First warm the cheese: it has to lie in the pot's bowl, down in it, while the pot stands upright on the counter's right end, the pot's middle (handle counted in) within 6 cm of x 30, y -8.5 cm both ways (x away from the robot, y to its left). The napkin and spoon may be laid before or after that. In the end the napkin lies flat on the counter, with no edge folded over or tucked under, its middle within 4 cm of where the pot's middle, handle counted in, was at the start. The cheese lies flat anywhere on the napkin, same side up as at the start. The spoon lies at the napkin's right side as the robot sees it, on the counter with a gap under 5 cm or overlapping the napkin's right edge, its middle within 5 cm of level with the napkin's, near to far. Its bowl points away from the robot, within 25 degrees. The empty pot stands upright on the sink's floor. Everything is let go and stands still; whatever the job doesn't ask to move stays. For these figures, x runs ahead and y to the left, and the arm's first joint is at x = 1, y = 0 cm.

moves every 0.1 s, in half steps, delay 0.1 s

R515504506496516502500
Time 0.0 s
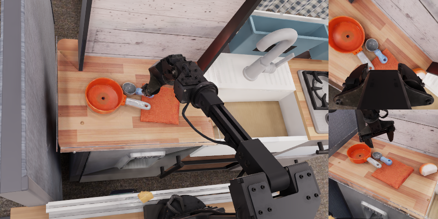C561 R543649331495593536434524429050

R526510512494532505500
R555518520486560509500
R574526528479582512500
R583528532479588512500
R583528532479588512500
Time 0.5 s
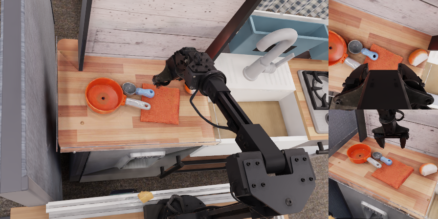C561 R553651336502596527407511466050

R585528530478588513500
R583530532478588513500
R577532530478588513500
R570536527478588513500
R543540517487550508500
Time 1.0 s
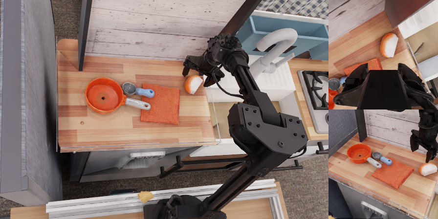C561 R574657343504600505410502543050

R518544509496514502500
R496542502
R487540500496500502500
R488522499499500502500
R492502501
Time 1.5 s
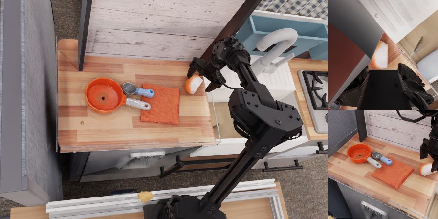C561 R579665345502600499417503556050

R493496502
R494500501
R494504498
R494504498
R493504500
R493504500
R493504500
R494504498
R494502498
R491502498
R491504498
R493504500
R494504501
R483508503502498501500
R473512503
R477522501
R482530501
R488538499
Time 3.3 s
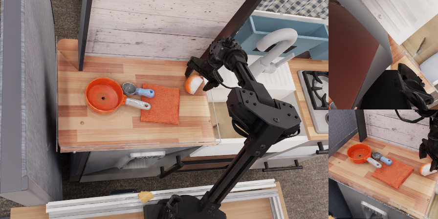C561 R577666346503600501417501556050

R491542496
R492538491
R492534491496498502500
R490518493497498500474
R491506498500498500474
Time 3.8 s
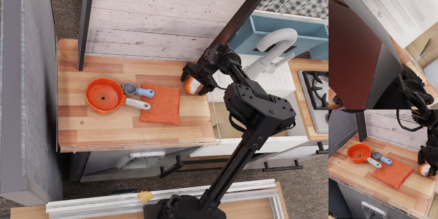C561 R577673346502600500417502556045

R491502498502498501485
R491504498500498500490
R492504497500498500491
R491504496500498500491
R491504498
R491504498
R492506497
R491504498
R491504498
R491504498
R492506497
R492506497
R492504497
R491504498
R491504498
R492486501
R494468505
R486438505
R481408506
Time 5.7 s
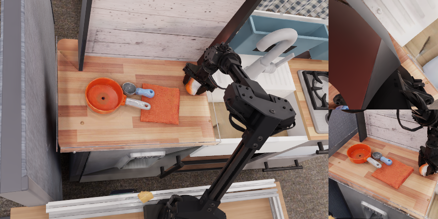C561 R577673345502600498417503556035

R445426494504522501490
R411458479504544501490
R377484464502550501490
R362498450499556502490
R358502450500558500490
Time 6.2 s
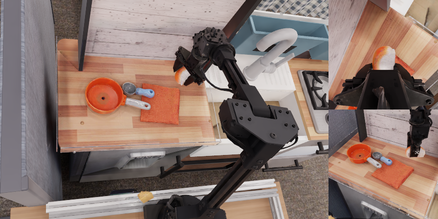C561 R560658342502600499444502583034

R356502449500558500490
R358502450500556500490
R361502449500556500490
R380506454500548500490
R400510461502540501490
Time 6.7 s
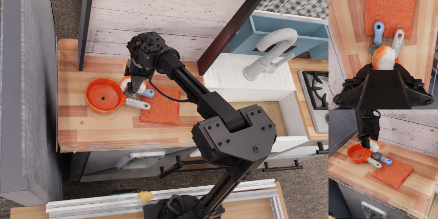C561 R527658331502600498500502600034

R437520478502522501490
R467532488
R492540494496500499490
R499540494
R498520496
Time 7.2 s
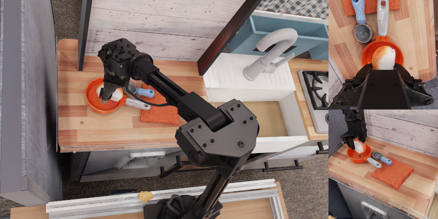C561 R518661327502600499514501599034

R497502498502500501490
R496498495
R496502495
R496504495
R496504495
R496504495
R496504495
R498504496
R498504493
R498504493
R498504496
R496506495
R498504493
R498504493
R492514491
R487526488
R488532489
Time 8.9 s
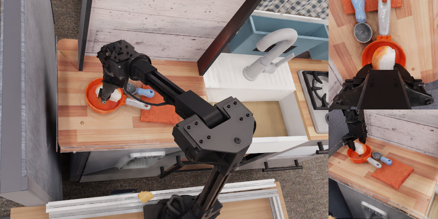C561 R517663328502600499514501599034

R494538488
R497542490
R497540490
R500536490
R501532488494498498490
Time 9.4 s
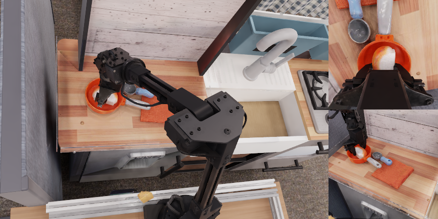C561 R516670328501600500515500599034

R499516492497498500514
R495504494500498500511
R496504495500500500507
R498504493
R497506490
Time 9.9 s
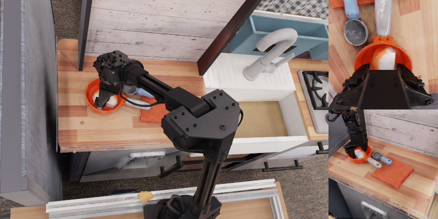C561 R516673328501600499515501599044

R498506493
R498504493
R498504493
R498506493
R498506493
R496504492
R496504492
R496506492
R498506493
R498504493
R494488495
R491474498
R496444499
R497418500
R523428499505498504500
R552452494
R587478487500500500493
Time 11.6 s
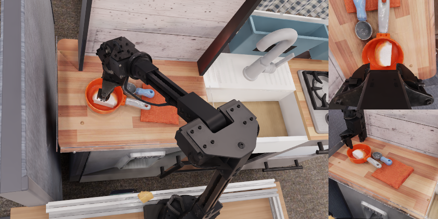C561 R518659328501600500513500599044

R613496482497502500493
R599506484499502502492
R577510487502504501495
R537520490
R516526492
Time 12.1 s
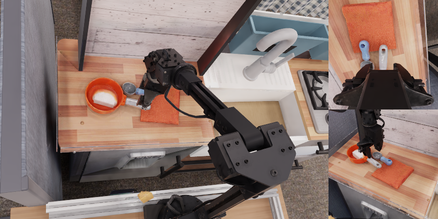C561 R539659325501600498514502599034

R502532491497498500500
R498534489494498498500
R496520492497498498500
R496504495500498500500
R496500495
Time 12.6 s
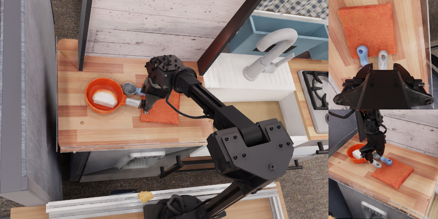C561 R540662324501600498514502599034

R498502496
R499506494
R496506495
R496504495
R498504493
R499504494
R498504496
R498506493
R496506495
R496504495
R498504493
R496504495
R496520495
R496534495
R497542490
R500548490
R500544490
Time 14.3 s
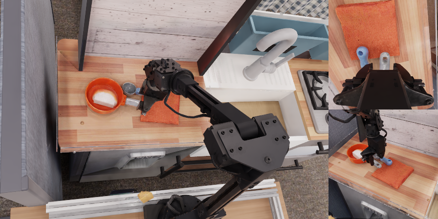C561 R540667325501600500514500599034

R501538488
R499522492497498500475
R498508493498498499475
R496502495500500500486
R496504495500498500490
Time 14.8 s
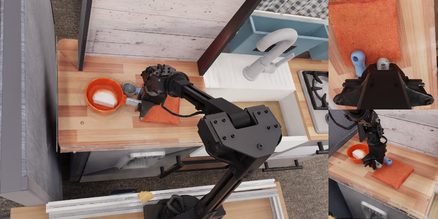C561 R540672325501600499514501599020

R498504493500498500489
R496504495500498500489
R498504496
R498504493
R499504494
R498504493
R496504495
R498504496
R498504493
R498504493
R498504493
R497488498
R496470502
R499440504
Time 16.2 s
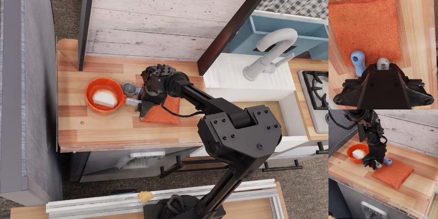C561 R541671324501600498514502599020

R502414511
R520428520505468504490
R538456526503438502490
R562482531502428501490
R568492536502422501490
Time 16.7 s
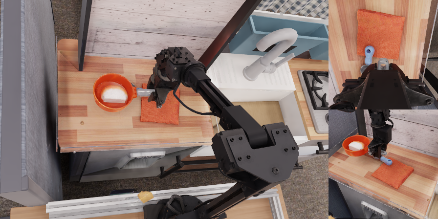C561 R546657328502600498482503598020

R572500534500422500490
R572502534500420500490
R573506532500420500490
R573504532500422500490
R573504532499422502490
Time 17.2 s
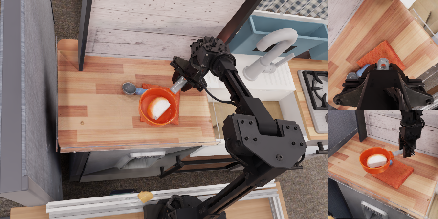C561 R563656337502600501418501557020

R572504534499420502490
R563516529500430500490
R551526522499442502490
R525534513499468502490
R507536508500494500490
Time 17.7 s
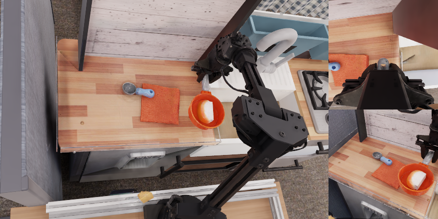C561 R579658344502600501400502497020

R494538501
R487538498496498502490
R490520497
R493502500500500500490
R494498501
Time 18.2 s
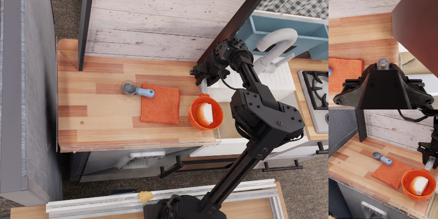C561 R580664345502600500400502496020

R496500499
R494502498
R493504500
R494504498
R494504498
R494504498
R494504498
R494504498
R496504499
R494504498
R494504498
R494504498
R488516499
R484526501
R486536499
R490540497
R490540493
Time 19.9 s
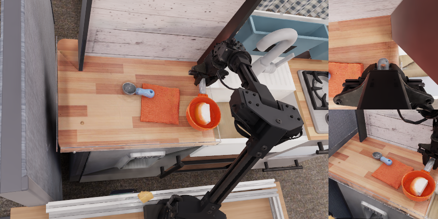C561 R580667346502600502400502497020

R492536491496498502490
R492518494497498500514
R491504498500498500514
R493502500502498501511
R492504497
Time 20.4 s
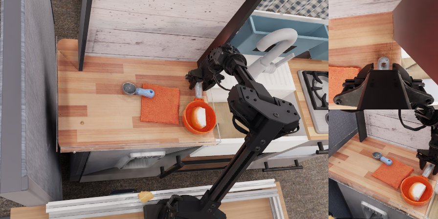C561 R580671345502600501400502497032

R492504497
R491504498
R492506497
R491506498
R492506497
R492504497
R492504497
R492506497
R491506498
R491504498
R492504497
R492488501
R494472505
R485450504500494500500
R476430505503492500500
R466444502503458502500
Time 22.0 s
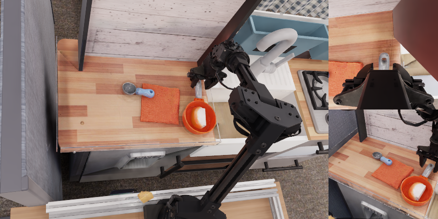C561 R579665345501600499400501497033

R457470501502424501500
R448490494499416502500
R442496492499416502500
R438498489499416504500
R436502485498416503500
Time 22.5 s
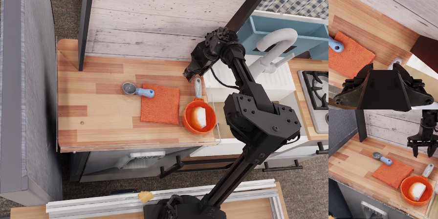C561 R570659346501600501422501437033

R437502484498416503500
R439502485496416502500
R445508484496420502500
R449512485499422502500
R465522487499454502500
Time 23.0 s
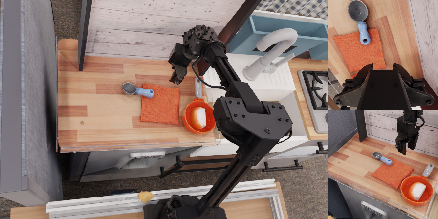C561 R558659343500600498485498401033

R480530490497486500500
R493534492
R499536492494496501500
R496524492497496500500
R495506496
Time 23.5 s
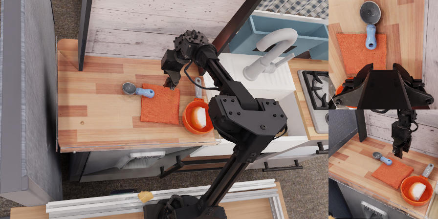C561 R555664342500600497498497400033

R495500496
R495502496
R495504496
R495504496
R495504496
R495504496
R495504496
R497502498
R495502496
R495502496
R495504496
R495504496
R497504498
R495504496
R496514495
R499526494500496500500
R499534494
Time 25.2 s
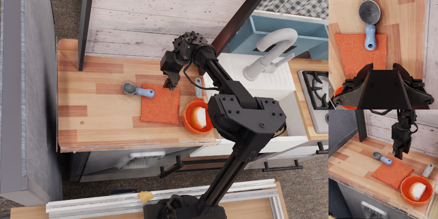C561 R555665342500600498499498400033

R498540493
R496540492
R496540495
R496536492
R494532491496498502500
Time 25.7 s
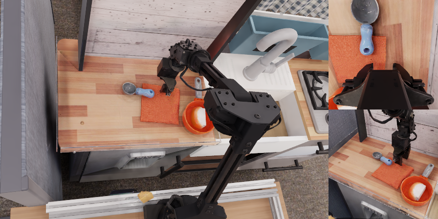C561 R555672342500600499499499400033

R496516492497498500468
R497504498500498500468
R495504496500498500481
R497504498500500500493
R498504496500498500493
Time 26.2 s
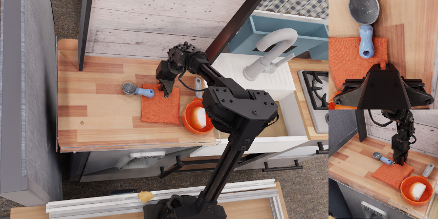C561 R555674342499600498499498400009

R497504498500498500493
R496506495
R498506496
R498504496
R495504496
R495504496
R498506496
R498506496
R498504496
R498504496
R495506496
R484498495
R472490494
R446480495
R425474494
R409480495
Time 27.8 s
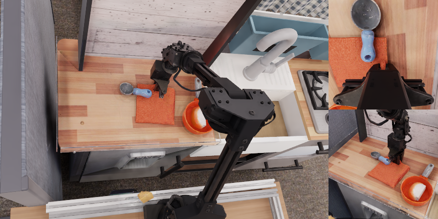C561 R550674341500600496499496400009

R403490500
R415498497
R429500495
R445510494
R450518493
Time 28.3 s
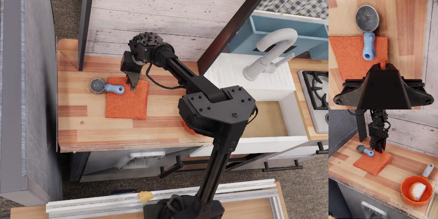C561 R531670341500600499500499400009

R460526493
R470528493497498500493
R481516496497498500514
R487502500502500501513
R490498500502500501510
